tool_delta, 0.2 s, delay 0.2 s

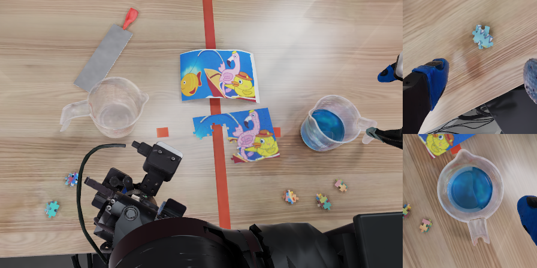R 392 656 291, -55 82 17, 32 1 95, 92. L 39 763 149, 15 93 33, 89 2 -45, 55. Camera 853, 16 93 32, 99 -17 0

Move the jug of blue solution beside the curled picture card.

R499504499499500500500 L511504510498484502499
